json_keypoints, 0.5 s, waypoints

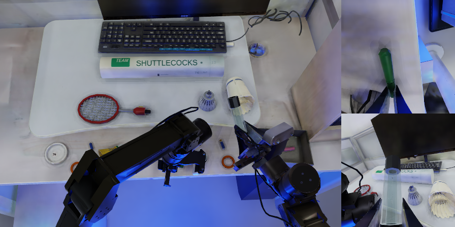R 297 -178 224, 88 48 0, 46 -84 -29, 26. L 281 17 13, 5 25 -97, -98 20 0, 9. Camera 14 5 909, 43 -2 -90, -5 -100 -1
{"right": {"points": [191.5, -236.0, 223.7, 286.0, -158.9, 230.3, 307.2, -197.3, 216.9]}, "left": {"points": [275.7, -12.7, 129.0, 267.1, 19.6, 12.8, 295.2, 13.9, 12.7]}}

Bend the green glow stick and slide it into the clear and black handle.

{"right": {"points": [191.9, -236.4, 225.4, 291.6, -168.9, 229.9, 301.1, -185.6, 224.3]}, "left": {"points": [237.3, -4.8, 227.8, 281.3, 14.2, 117.4, 297.6, 4.7, 124.0]}}
